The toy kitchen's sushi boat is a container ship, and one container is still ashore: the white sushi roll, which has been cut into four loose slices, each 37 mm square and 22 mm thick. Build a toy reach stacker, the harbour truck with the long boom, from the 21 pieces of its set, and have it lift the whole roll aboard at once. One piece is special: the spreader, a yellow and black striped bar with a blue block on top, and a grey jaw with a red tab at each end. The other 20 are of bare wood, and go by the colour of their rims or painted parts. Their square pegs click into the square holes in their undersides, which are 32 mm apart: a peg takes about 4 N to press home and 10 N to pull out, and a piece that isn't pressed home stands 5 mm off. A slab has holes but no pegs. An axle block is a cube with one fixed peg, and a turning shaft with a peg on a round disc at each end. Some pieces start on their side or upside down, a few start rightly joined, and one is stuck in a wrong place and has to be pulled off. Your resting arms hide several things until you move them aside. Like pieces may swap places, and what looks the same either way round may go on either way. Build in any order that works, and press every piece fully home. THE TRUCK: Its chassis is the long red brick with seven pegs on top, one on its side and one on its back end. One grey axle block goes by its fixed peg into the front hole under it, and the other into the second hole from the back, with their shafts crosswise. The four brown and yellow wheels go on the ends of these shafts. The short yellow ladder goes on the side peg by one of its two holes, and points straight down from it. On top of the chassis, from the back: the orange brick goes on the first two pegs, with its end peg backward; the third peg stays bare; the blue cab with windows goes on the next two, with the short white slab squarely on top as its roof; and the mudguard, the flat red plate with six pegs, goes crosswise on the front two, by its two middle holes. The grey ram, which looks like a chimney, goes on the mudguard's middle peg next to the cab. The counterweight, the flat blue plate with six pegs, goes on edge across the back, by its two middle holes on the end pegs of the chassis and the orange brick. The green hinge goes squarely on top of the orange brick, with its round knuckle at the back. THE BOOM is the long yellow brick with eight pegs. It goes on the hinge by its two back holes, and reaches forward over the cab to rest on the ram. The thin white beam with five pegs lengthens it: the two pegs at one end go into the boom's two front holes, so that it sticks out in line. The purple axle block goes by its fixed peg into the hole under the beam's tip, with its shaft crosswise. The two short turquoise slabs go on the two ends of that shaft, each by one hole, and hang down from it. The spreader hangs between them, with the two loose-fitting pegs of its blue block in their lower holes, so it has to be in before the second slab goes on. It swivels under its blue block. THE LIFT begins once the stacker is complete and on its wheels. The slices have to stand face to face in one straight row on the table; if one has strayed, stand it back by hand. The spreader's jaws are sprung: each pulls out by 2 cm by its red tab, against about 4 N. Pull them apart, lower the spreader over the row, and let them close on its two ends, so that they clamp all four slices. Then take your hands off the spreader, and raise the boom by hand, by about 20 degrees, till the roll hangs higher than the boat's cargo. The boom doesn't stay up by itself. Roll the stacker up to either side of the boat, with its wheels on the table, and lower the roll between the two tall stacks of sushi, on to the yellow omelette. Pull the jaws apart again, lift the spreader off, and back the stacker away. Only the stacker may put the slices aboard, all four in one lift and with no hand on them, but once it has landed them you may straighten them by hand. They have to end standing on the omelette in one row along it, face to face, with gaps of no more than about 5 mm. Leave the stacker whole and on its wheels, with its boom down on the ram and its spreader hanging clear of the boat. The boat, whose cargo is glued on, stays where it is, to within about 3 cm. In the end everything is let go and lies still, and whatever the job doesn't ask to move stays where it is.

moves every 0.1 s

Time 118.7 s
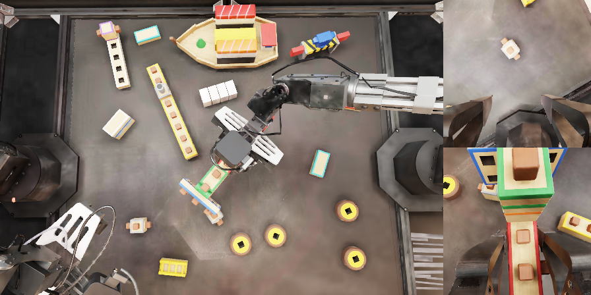C582 R504654257456572446424502565031 L443633226502600499557500582058

R467489490500518501490 L465495496
R472489492501514502490 L475499497
R475495492501510503490 L488507498
R477501494501508503490 L496513500
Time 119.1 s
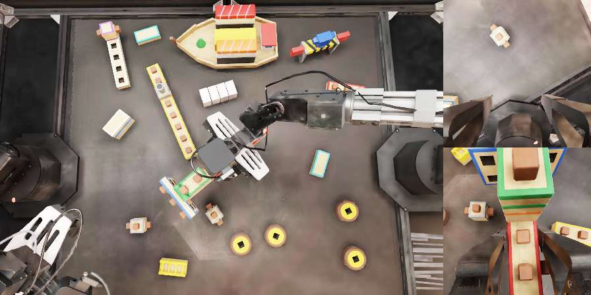C582 R496652254447571454436501577031 L435633225502600499556500583058

R477504495501508502490 L499515499
R481507494500506501490 L500513499
R487509496500504500490 L500509499
R491509497 L500506499
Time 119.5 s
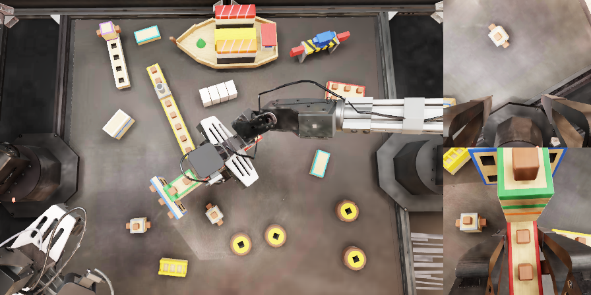C582 R492654253444571458441501580031 L435636225502600499556500583058

R494509498 L500504499
R494509497 L500504499
R496510497 L500503499
R497511497 L500503499
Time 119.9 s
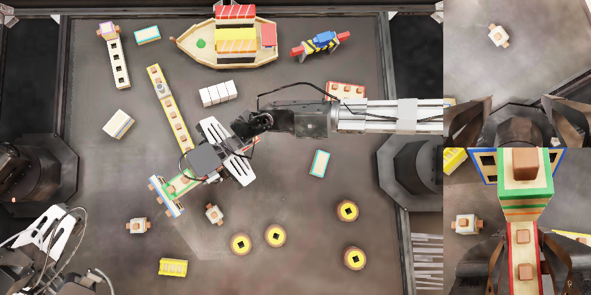C582 R491655254443571458442501581031 L435636225502600499556500583058

R498509497 L500503499
R499508497 L500503499
R499507497 L500503499
R499506497 L500503498
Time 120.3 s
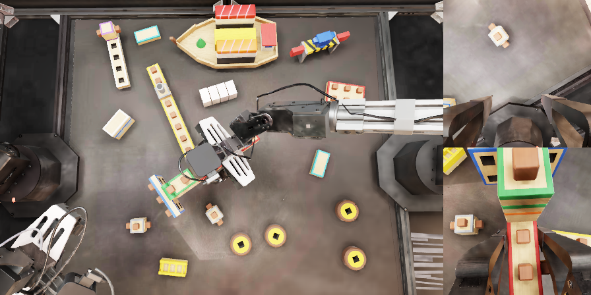C582 R491656253443571458442501581031 L435636225502600499556500583058

R499506497 L500503499
R499506497 L500502499
R499506497
R499506497
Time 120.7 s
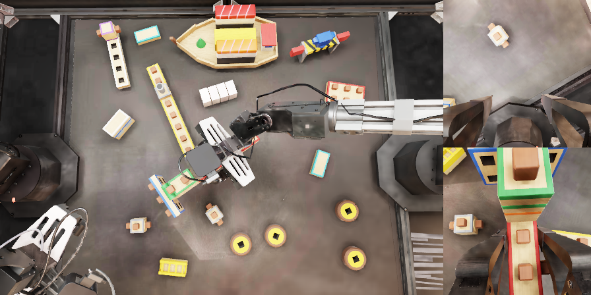C582 R491657253443571459442501581031 L435636224501600499556500583058

R499505497
R499503497
R500501499
hold
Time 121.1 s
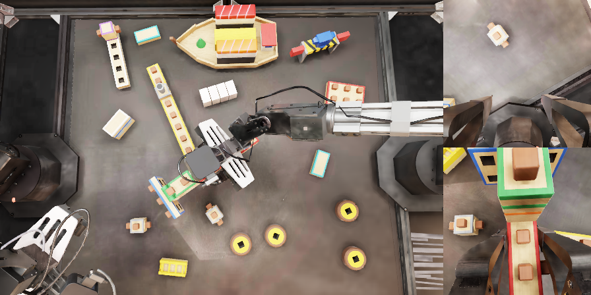C582 R490658253443571459442501581031 L435637224501600500556500583058

hold
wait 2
R504501494
R508502487
R511501481
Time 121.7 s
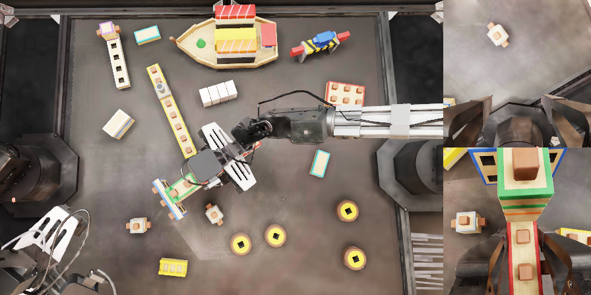C582 R493660251444572459442502582031 L435637224501600500556500583058

R511496479
R511492480500499503490
R511492481
R511493482
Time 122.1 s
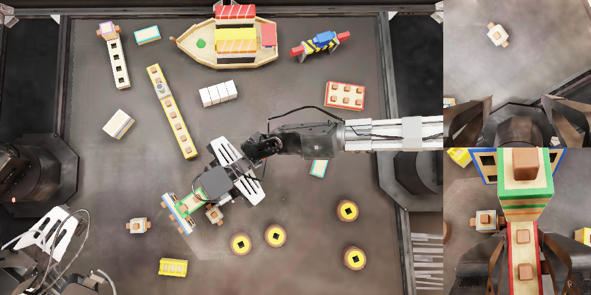C582 R497661244444572458441502581031 L435637224501600500556500583058

R511493482
R511493481
R510494482
R507494488
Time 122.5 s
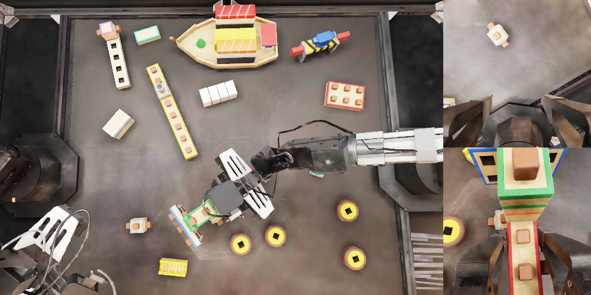C582 R501662238444571458441502581031 L435637224501600500556500583058

R506494490
R506494491
R505493491
R504493491
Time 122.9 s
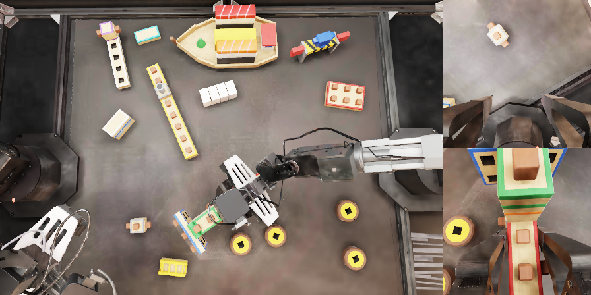C582 R503662234444571458441501581031 L435637224501600500556500583058

R503497495
R501499498
R500501500
R500504500
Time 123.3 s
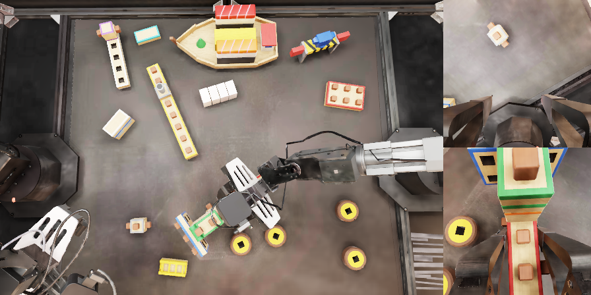C582 R504662234443571458441500581031 L435637224501600500556500583058

R500503500
R501503499
R501503500
R501503500
R501502499
R501502499
R501502499
R501503499
R501502499
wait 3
R501503499
R501504499
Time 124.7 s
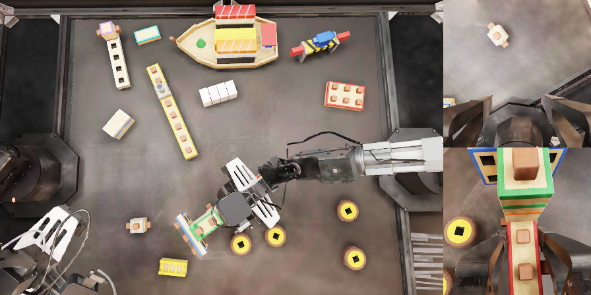C582 R504663234443570458441500581031 L435637224501600500556500583058

R501505499
R501505499
R500505500
R500504500
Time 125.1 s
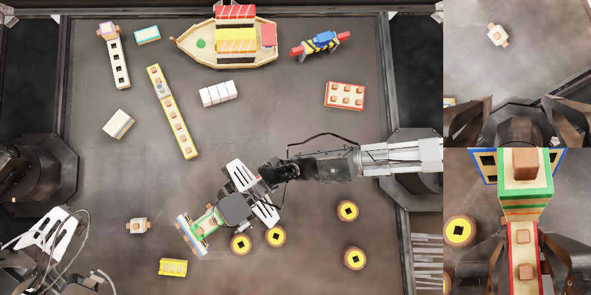C582 R504664233443571458441500581031 L435637224501600500556500583058

R501503499
R500503500
R500502500
hold
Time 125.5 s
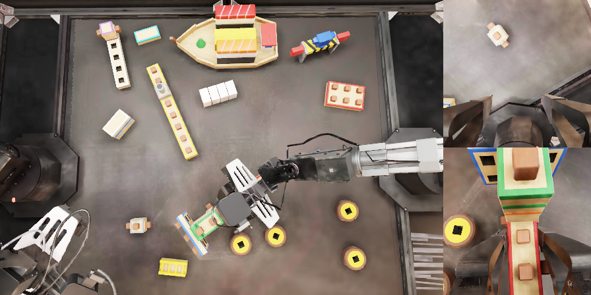C582 R504665233443571458441500581031 L435637224501600500556500583058

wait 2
R500501499
R500501499
R500502499
R500503500
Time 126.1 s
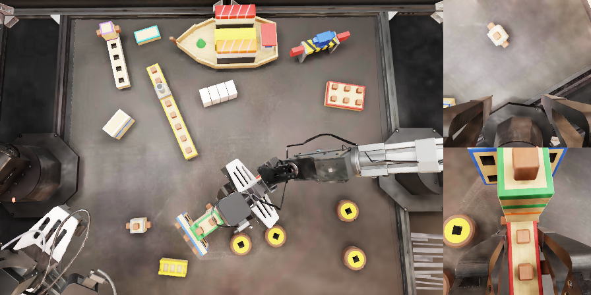C582 R504665233443571458441500581031 L435637224501600500556500583058

R500503500
R500504500
R501502499
hold
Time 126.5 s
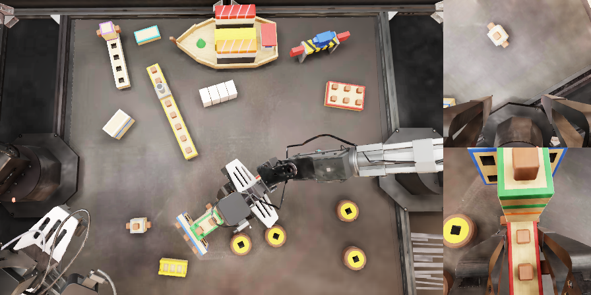C582 R504666233443571458441501581031 L435637224501600500556500583058

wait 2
R500502500501500501490
R500503500
R500505500
R500505500
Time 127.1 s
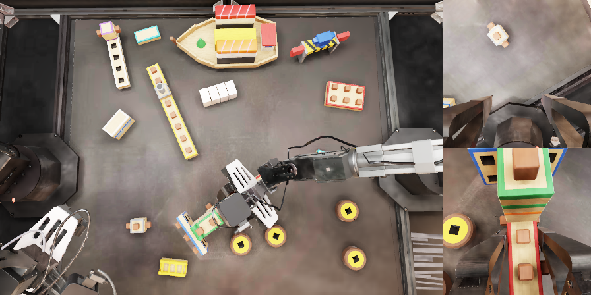C582 R503666233442570459441499581031 L435637224501600500556500583058

R501507500
R501508501
R502509501
R502509501
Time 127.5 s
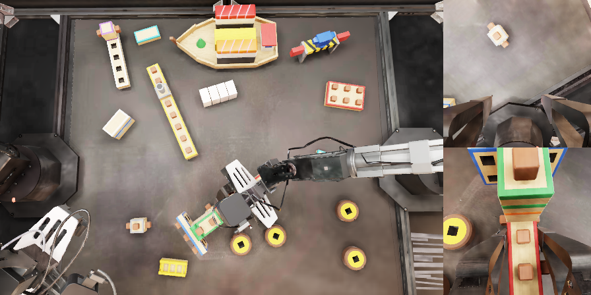C582 R503667233442570459441499581031 L435637224501600500556500583058

R502509501
R502507501
R502506501
R503506501
R503506501
R503506501
R503506501
R502506501
R502503501
R502500501
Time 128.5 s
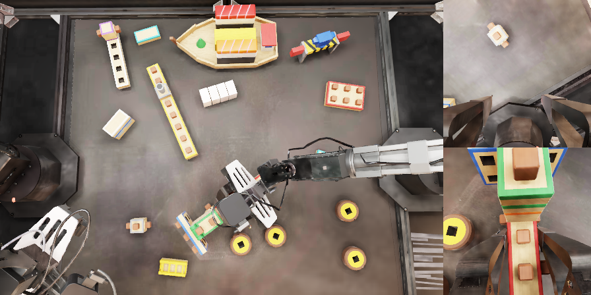C582 R503668233442570459442499581031 L435637224501600500556500583058

R502501501
R502501501
hold
R502501501
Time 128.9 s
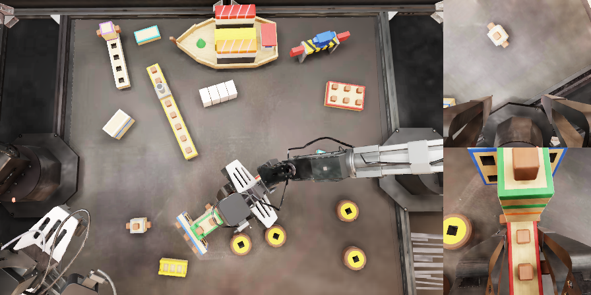C582 R503668233442570459442499581031 L435637224501600500556500583058

hold
R503501502497500505490
R504501503493500509490
R504501505490502511490
R505502505488503510490
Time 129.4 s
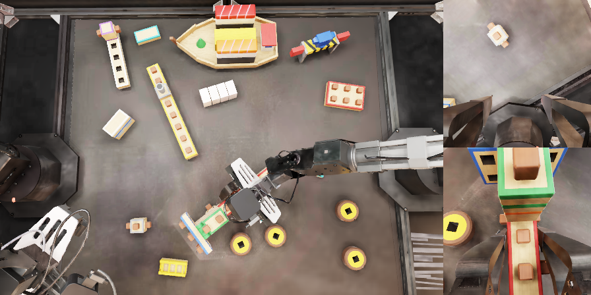C582 R505668234435561454440497580031 L435637224501600500556500583058

R504502504491503506490
R502501503494502502490
R501501502
hold
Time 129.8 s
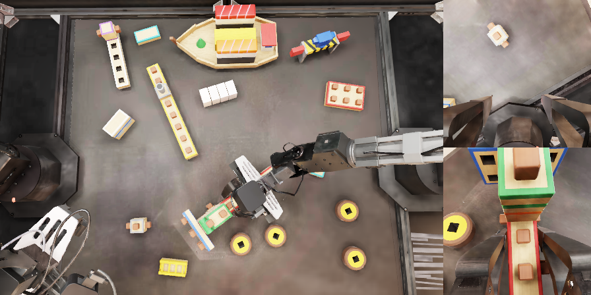C582 R505668234433556451441500581031 L435637224501600500556500583058

hold
R501502501
R501502501
hold
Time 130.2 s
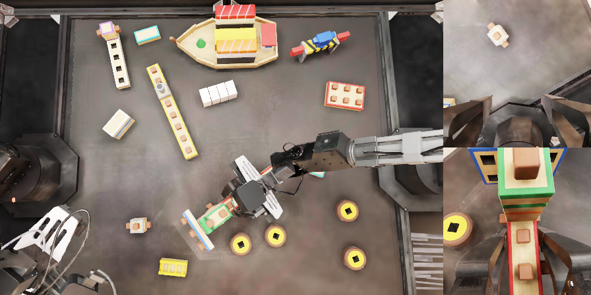C582 R505668234433555451441500581031 L435637224501600500556500583058

R502502500
R502502500
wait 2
R501501501500500499514
R501500501500500500508
R500501500500500500506
R498498501
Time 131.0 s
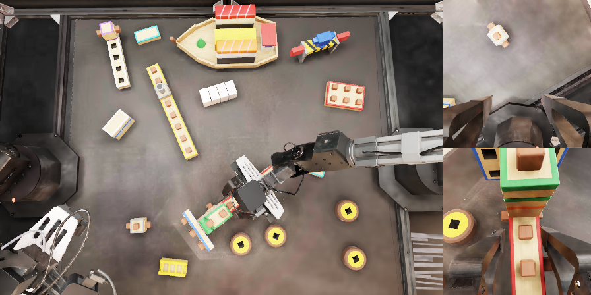C582 R506669234433556451441501581039 L435637224501600500556500583058

R498497501
R498497501
R498497501
R498497501
R498498501
R498497501
R498497501
R498496501
R498497501
R498497501
R498497501
R498497500
R498497501
R498497500
R498497501
R498497500
R498497500
R498497500
R499498501
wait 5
R504492503
R508487506
R517480509501501498519
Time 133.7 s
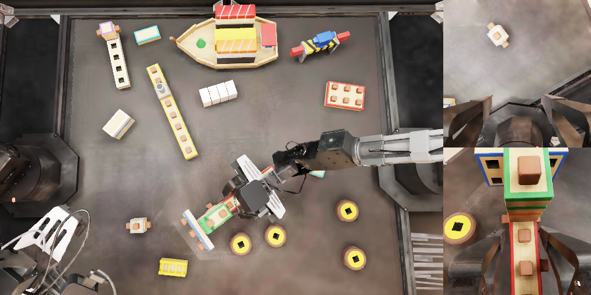C582 R507665235433555450440499580043 L435637224501600500556500583058

R526478511502502495519
R533480508504501493511
R536483503506500491500
R535490501506500490500
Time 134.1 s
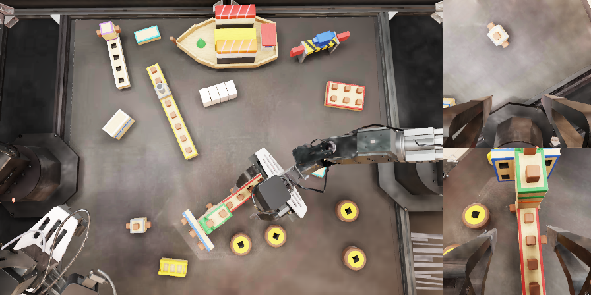C582 R516656238436561454442500582058 L435637224501600500556500583058

R532494498507499491500
R530496494507498491500
R527497494507498491500
R526498495507498492500 L503502508500500501495
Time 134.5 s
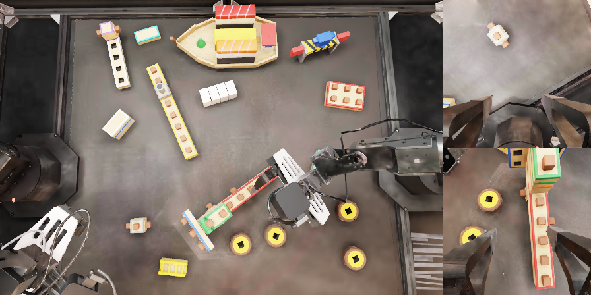C582 R525651237442570458442500582058 L435637224501600500557500582057

R526499496507499491500 L506503516500501501495
R525499495507499491500 L511506528501504502500
R524499495507498491500 L512508536502506503500
R518501496506498493500 L509508530502504503500
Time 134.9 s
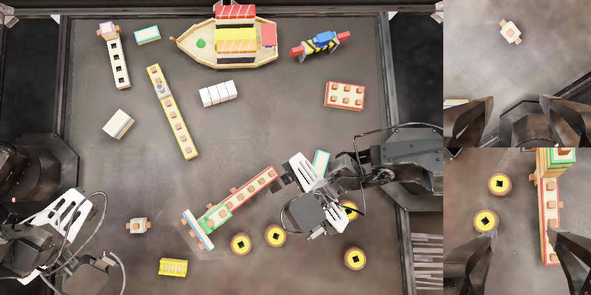C582 R533649236448577463442500581058 L439638233499600501562500579053

R517501497505499493500 L509508531503505503500
R518499497505499493500 L510510534504508504500
R519497496506499492500 L512510539504509505500
R521495494507499491500 L512511541504509505500
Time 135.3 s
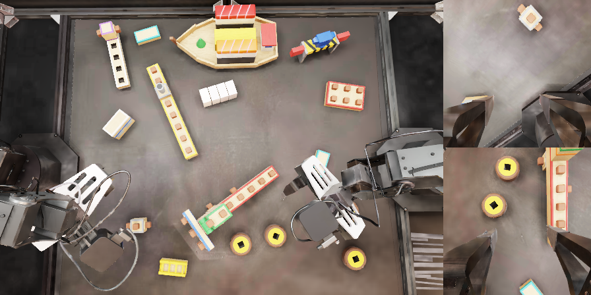C582 R540647235456584468442501581058 L443641245495600505571499571053

R523493494508499490500 L513510540504510505500
R524492494508499490500 L513509540505510504500
R515496496505499493500 L509505526503506502500
R516495495506499493500 L510504526503506502500
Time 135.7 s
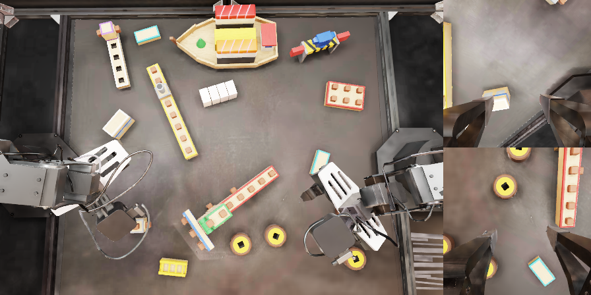C582 R548644234465590474441500581058 L446644257491599511578500562053

R520493495507500490500 L513505531504509502500
R526490492508499489500 L515507538504510503500
R517494494506499492500 L510505526503506502500
R518494494506500492500 L510505526503505501500
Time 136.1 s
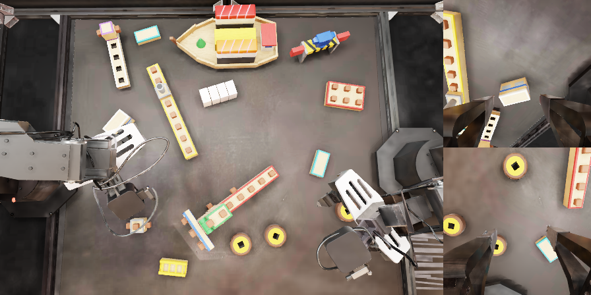C582 R557641233475595482441500581058 L450646268490598516585500553053

R523492495507500490500 L512507531503508501500
R529489493508499489500 L514509538504508502500
R519494494505499493500 L509505527503504501500
R521494493505500492500 L507508521502503501500
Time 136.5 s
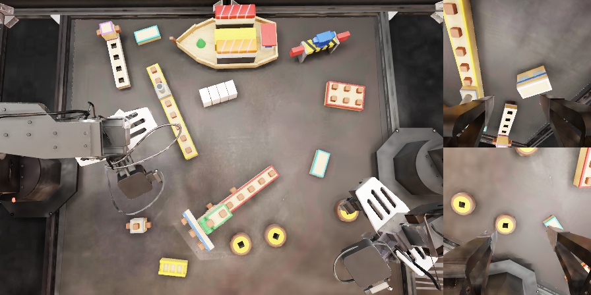C582 R566637231486598489441501581058 L454649278489597521589500546053

R526491493507501491500 L508512520501504501500
R531489491507499490500 L508514522501504501500
R520493493505499493500 L505509517
R517499494504500495500 L502509509
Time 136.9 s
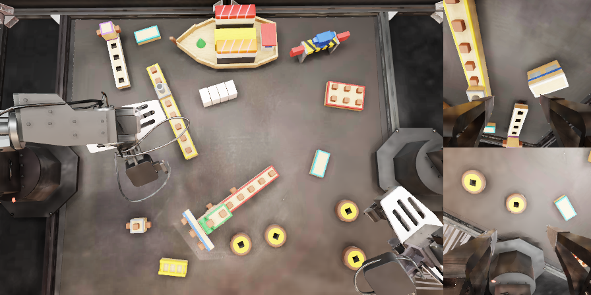C582 R576633230495600495441501581058 L456653284489597523591500542053

R516501494504500495500 L501511503
R517502494504499495500 L499513501
R515503495504500496500 L496513501
R509503496503501497500 L495509501
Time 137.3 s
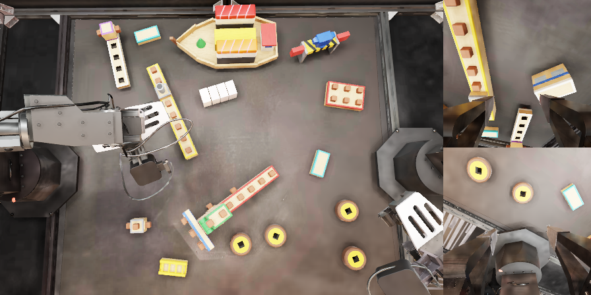C582 R581632229499600498441501581058 L457656285490597523591499541053

R504508497 L495505501
R501511498 L495503501
R500514499 L495502501
R500515499 L495502501
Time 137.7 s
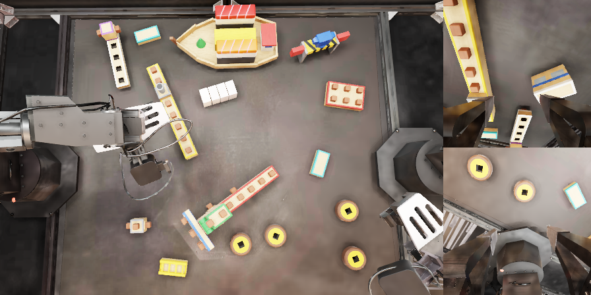C582 R582634228499600498441501581058 L457657285490597523591500541053

R500516499 L496501501
R499515498 L498500501
R499512498
R500510499
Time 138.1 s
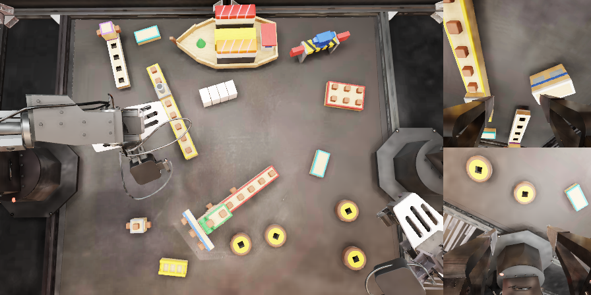C582 R582636228499600498441501581058 L456657285489597523591500541053

R500509499
R500508499
R500508499
R500508499
R500508499
R500508499
R500508499
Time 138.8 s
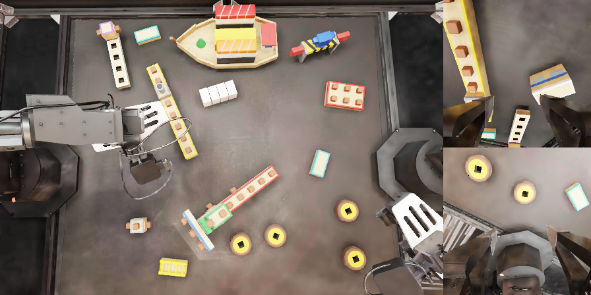C582 R582637228499600499441501581058 L456657285489597523591500542053

R500505499
R499503499
R500502500
hold
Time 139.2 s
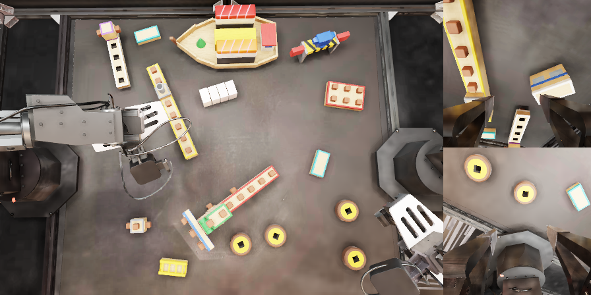C582 R582638228500600499441501581058 L456657285489597523591500542053

hold
L506504502
L512507505
L521512510
L528515514
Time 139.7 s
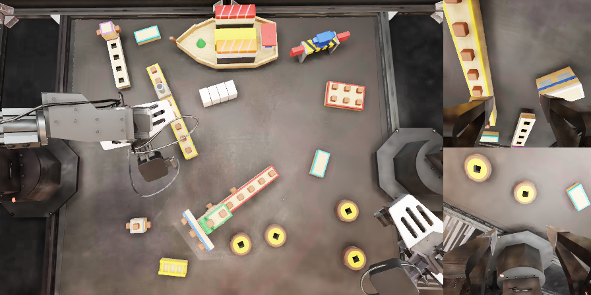C582 R582638228500600500441501581058 L460660287488597522591501542053

L531518516
L530518515
L521513510
L516512509
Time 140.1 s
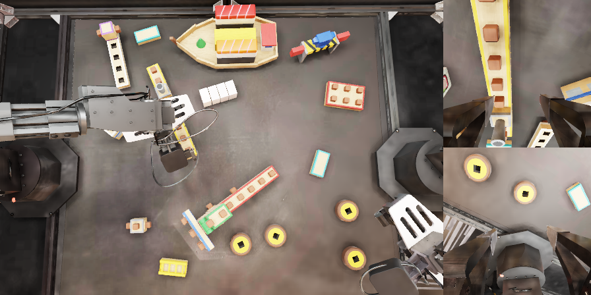C582 R582638228500600500441501581058 L468666291488597522591501542053

L515512507
L515512507
L513510506
L509506504
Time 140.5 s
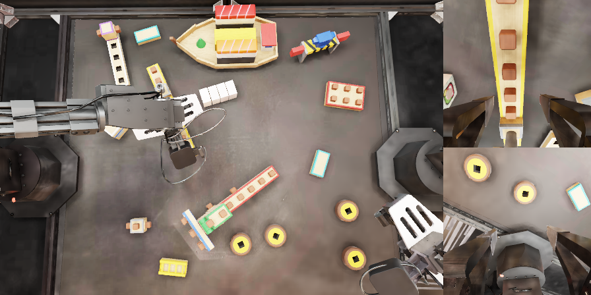C582 R582638228500600500441501581058 L471671293488597522591501542053

L506505503
L504506502
L503507502
L503508502
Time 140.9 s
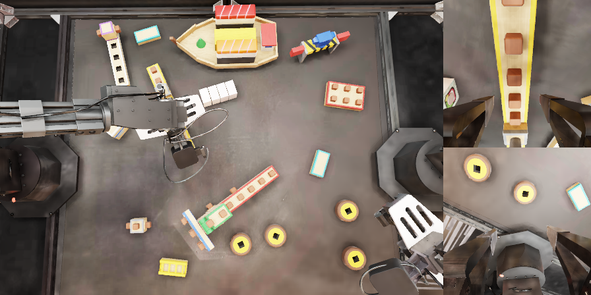C582 R582638228500600500441500581058 L472673293489597522591501541053

L502509501
L500507501
L499505501
L498503501
